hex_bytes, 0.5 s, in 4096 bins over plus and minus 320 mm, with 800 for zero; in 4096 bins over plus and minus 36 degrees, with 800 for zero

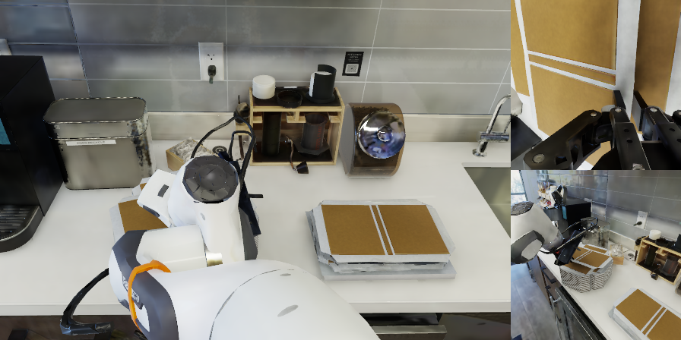R -124 626 587, -22 83 51, 31 55 -77, 13. Camera 777, 1 62 79, 100 -2 0

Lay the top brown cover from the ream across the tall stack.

8027FF800800800800FFD
